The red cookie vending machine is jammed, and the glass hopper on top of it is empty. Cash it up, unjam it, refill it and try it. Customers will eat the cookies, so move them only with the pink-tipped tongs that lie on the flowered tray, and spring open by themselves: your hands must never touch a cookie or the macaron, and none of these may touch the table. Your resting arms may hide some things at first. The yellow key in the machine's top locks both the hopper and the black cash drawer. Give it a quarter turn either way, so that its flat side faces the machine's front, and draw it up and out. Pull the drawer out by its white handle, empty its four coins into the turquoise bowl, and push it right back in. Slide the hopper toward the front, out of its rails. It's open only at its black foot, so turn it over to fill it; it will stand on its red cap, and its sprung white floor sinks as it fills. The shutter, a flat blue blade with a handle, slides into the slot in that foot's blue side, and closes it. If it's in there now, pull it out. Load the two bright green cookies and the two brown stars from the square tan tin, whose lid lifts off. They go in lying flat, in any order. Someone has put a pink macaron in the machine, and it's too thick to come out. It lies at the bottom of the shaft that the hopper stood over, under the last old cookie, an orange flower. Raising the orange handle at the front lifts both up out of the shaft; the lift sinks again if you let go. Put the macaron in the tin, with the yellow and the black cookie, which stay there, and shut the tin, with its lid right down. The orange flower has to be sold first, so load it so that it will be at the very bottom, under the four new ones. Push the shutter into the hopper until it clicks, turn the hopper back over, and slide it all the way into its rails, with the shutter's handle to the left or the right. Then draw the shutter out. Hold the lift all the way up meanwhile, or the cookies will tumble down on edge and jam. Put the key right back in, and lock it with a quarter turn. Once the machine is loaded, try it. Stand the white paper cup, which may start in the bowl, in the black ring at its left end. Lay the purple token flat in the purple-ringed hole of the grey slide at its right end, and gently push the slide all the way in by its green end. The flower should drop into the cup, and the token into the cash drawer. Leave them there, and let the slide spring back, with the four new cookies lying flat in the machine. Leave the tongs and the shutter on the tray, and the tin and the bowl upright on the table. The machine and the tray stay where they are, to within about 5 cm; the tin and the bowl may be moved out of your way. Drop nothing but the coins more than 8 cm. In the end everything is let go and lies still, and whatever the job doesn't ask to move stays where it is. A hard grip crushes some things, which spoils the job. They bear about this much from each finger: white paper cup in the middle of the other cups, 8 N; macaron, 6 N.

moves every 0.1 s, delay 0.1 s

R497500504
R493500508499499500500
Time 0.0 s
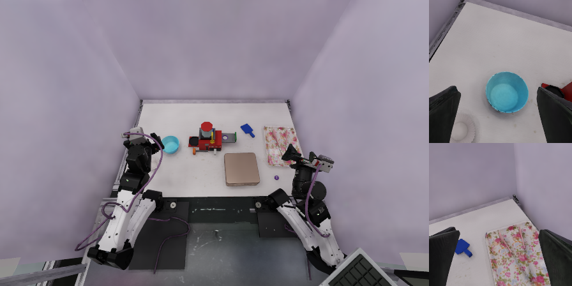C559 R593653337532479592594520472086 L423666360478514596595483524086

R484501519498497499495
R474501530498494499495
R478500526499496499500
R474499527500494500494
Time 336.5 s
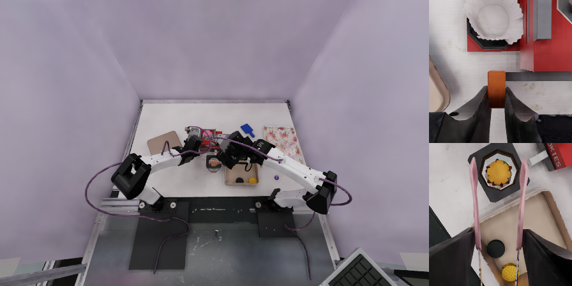C559 R516691341447579532551499586048 L471719374500566575600500499016

L500496503
L500496503
L500496503
R504499506 L500496503
R508498511 L500496503
R513497520 L500496503
R515496525500500500500 L500496503
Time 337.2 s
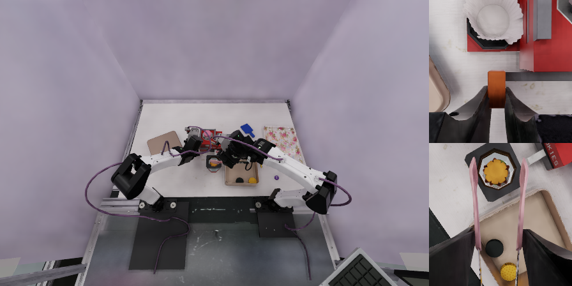C559 R518690344447578533553500585048 L471719374500566575600500499016

R514496532500501500500 L500496503
R512496536500502500500 L499496503
R509496532 L500496503
R504496534500503500500 L500496503
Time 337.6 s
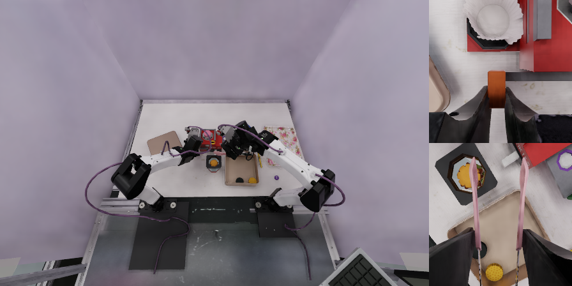C559 R522689356450578536557499582048 L471719374500566575600500499016

R499495535499504500500 L500496503
R496494533499504500500 L500496503
R492495536499505500500 L500496503
R489496535499506500500 L500496503
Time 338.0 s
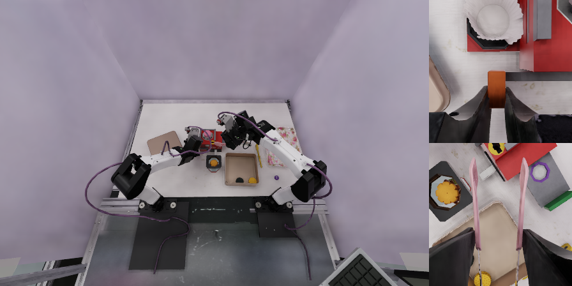C559 R521687367452579539562499579048 L471719374500566575600500499016

R488495533499507500500 L500496503
R483496532499508500500 L500496503
R480496530498510499500 L500496503
R481496524498509499500 L500496503
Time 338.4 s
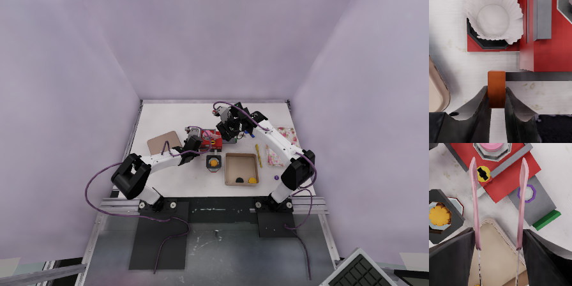C559 R515685378453578541565500576048 L471719374500566575600500499016

R479498518499508499500 L499496503
R479501508498506498500 L499496503
R476499502499505499500 L500496503
R477499502499504499500 L500496503
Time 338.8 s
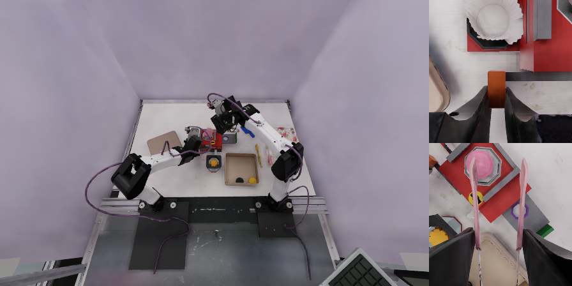C559 R508684385455578543569500572048 L471719374500566575600500499016

R483501501499504499500 L500496503
R488501501499504499500 L500496503
R490501500499503499500 L500496503
R491500499 L500496503
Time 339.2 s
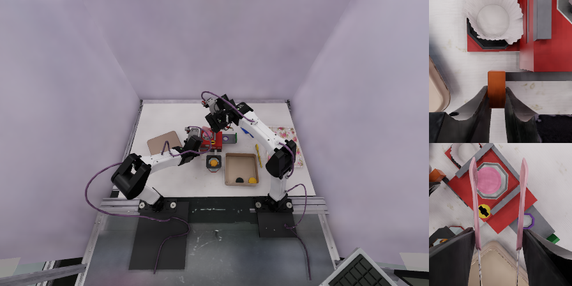C559 R503684386456578544571500571048 L471719374500566575600500499016

R490499499 L500496503
R490500498 L500496503
R490501498500501499500 L499496503
R493502497 L500496503
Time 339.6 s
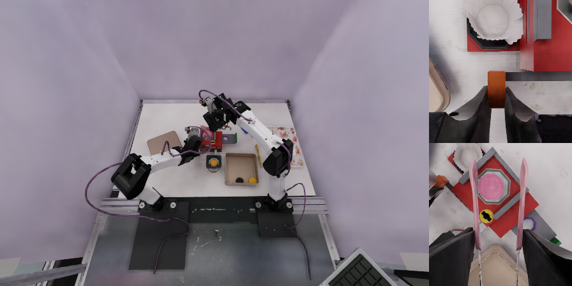C559 R500683387456578544571501571048 L471719374500566575600500499016

R495502497 L500496503
R497501497 L500496503
R498501498 L500496503
R498501498 L500496503
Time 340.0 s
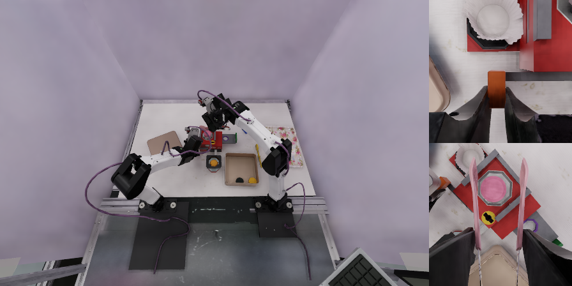C559 R500683386456578544571500571048 L471719374500566575600500499016

R498502497 L499496503
R498502498 L500496503
R499501498 L500496503
R500501500 L500496503
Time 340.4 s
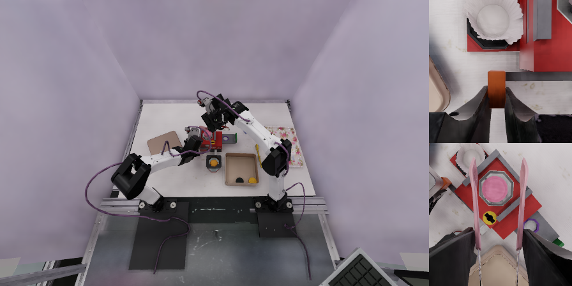C559 R499683386456578544571500570048 L471719374500566575600500499016

L500496503
L500496503
L500496503
L500496503
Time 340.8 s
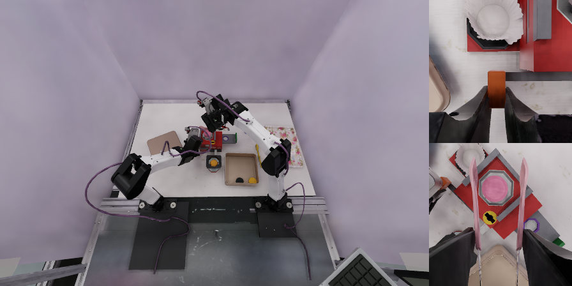C559 R499684386457579544571500570048 L471719374500566575600500499016

L499496503
L500496503
R502498497502500502500 L500496503
R504497494504500503500 L500496503
R507505489504500503500 L500496503
R509504485505500503500 L499496503
R505494489506499505500 L499496503
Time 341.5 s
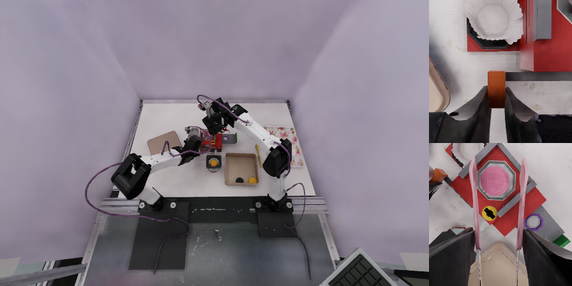C559 R502690382460581542572500570048 L471719374500566575600500499016

R500493494507499505500 L500496503
R498496499506499505500 L500496503
R499501499504500503500 L500496503
R499503498503500503500 L500496503
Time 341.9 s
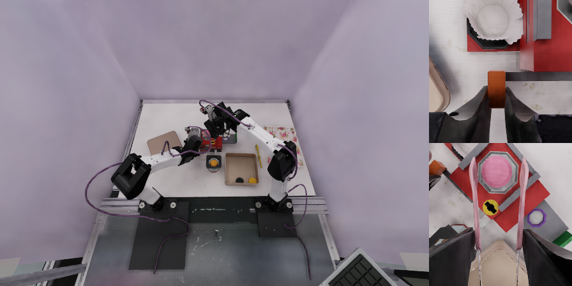C559 R503692381459580543571499570048 L471719374500566575600500499016

R498500499504499503500 L499496503
R498500499504499503500 L500496503
R498497499504499503500 L500496503
R499496499504499503500 L500496503
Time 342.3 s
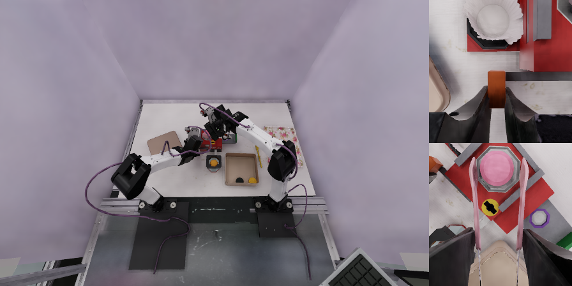C559 R503695381459581543571499570048 L471719374501566575600500499016

R499497498504499503500 L500496503
R500497498503500503500 L499496503
R500494497503500503500 L500496503
R499491498504499503500 L500496503
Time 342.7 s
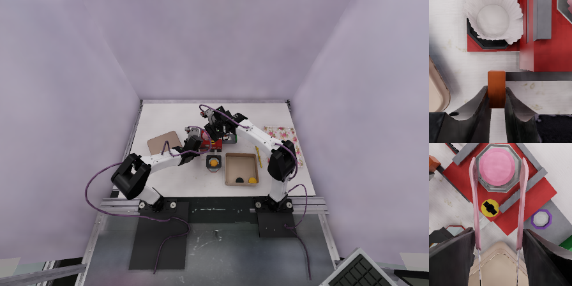C559 R503697381459581542571499570048 L471719374501566575600500499016

R499490498504499503500 L500496503
R500490498504499503500 L500496503
R500490498504499503495 L500496503
R500490498504499503495 L499496503
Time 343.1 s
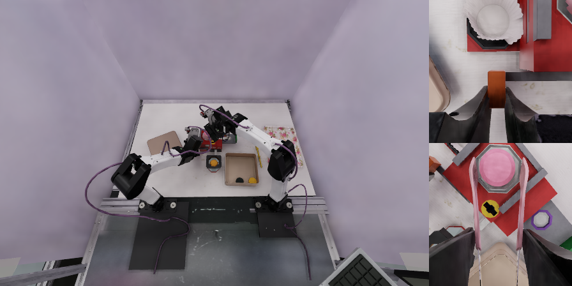C559 R503698381459581542571499570047 L471719374501566575600500499016

R500490498503499503495 L500496503
R498490500503499502495 L500496503
R498494501 L500496503
L500496503
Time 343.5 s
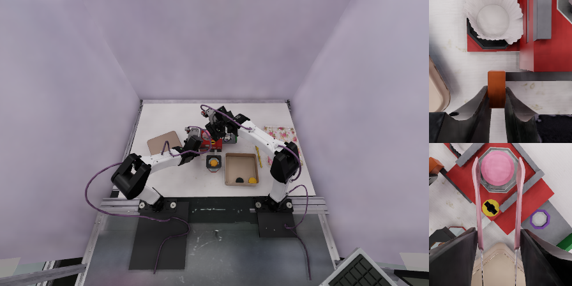C559 R503694380457578545571499570042 L471719374501566575600500499016

R500504500 L500496503
R500504500 L499496503
R500504500 L500496503
R500504500499500499495 L500496503
R500504500499500499495 L500496503
R500504500499500499495 L499496503
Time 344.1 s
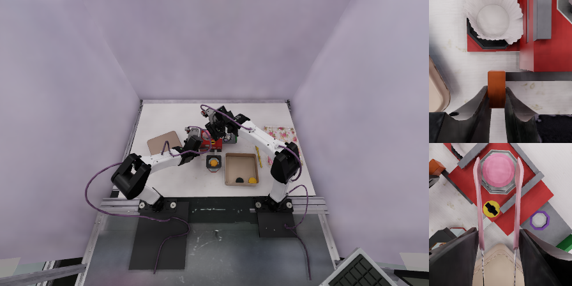C559 R503694380456578545571499570039 L471719374501566575600500499016

R500504500499500500495 L500496503
R500504500499500499495 L500496503
R500504500499500500495 L500496503
R500504500499500500508 L500496503
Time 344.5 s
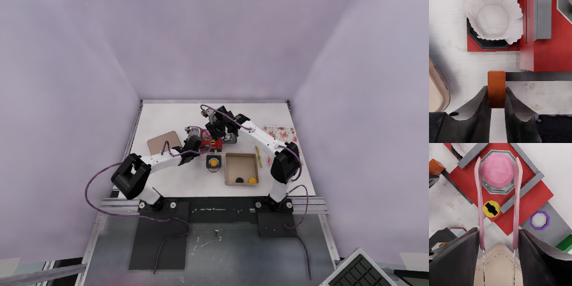C559 R503694380456578545571499570039 L471719374501566575600500499016

R500503500 L499496503
R500503500 L500496503
R500503500 L500496503
R501503500 L499496503
R501503500 L500496503
R501503500 L499496503
R501503500 L500496503
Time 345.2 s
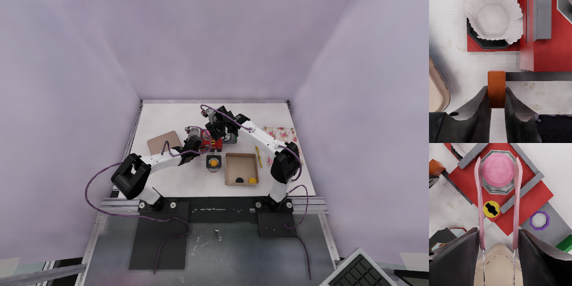C559 R503694380456578545571499570039 L471719374501566575600500499016

R501503500 L500496503
R501503500 L500496503
R501503500 L500496503
R501503500 L499496503
R501503500 L499496503
R501503499 L500496503
R501503499 L499496503
R501502499 L499496503
R501502499 L500496503
R501502499 L500496503
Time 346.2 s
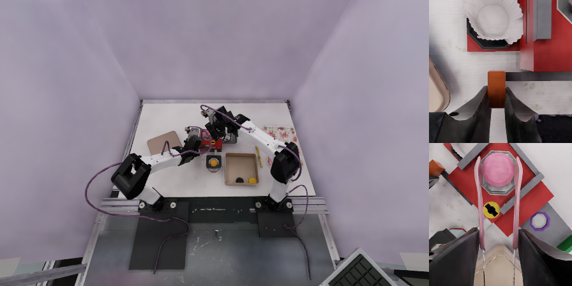C559 R503695380456578545571499570039 L471719374501566575600500499016

R501501499 L499496503
L499496503
R503495498499500499500 L500496503
R504489496 L500496503
R507472493500500500500 L499496503
R510454489502500501500 L500496503
R519450483503500503500 L500496503
R527450477506499504500 L500496503
